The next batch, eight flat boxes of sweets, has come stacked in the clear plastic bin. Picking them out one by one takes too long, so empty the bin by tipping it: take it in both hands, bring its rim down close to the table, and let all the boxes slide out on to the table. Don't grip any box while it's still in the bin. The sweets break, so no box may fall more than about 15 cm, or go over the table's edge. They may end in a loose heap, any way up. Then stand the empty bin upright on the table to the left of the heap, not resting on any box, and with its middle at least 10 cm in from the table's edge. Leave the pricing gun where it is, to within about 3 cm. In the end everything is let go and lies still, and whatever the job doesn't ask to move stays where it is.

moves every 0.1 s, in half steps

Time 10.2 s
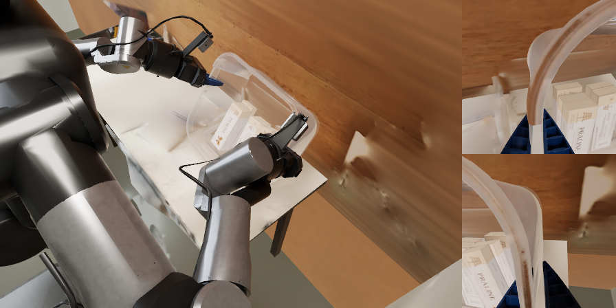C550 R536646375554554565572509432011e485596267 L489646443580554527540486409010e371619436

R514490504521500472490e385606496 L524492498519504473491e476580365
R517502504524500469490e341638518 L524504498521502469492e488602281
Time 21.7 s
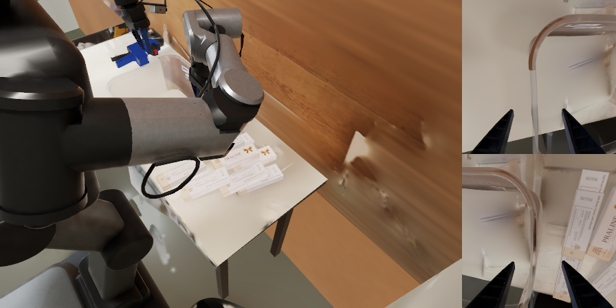C550 R477653425489597521568523430054e495587348 L419653497520597484560475424054e365573462

hold
hold
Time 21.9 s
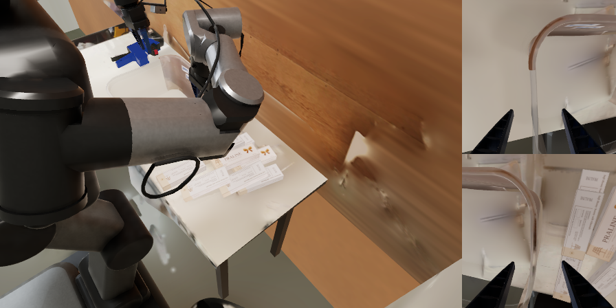C550 R477653425489597521568523431054e495587348 L419653497520597484560475424054e365573462

hold
hold
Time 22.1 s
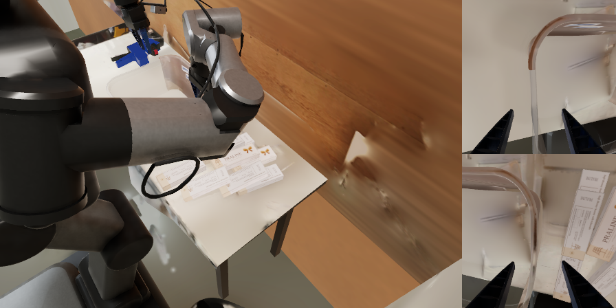C550 R476653425489597521568523431054e495587348 L419653497520597484560475424054e365573462

hold
hold
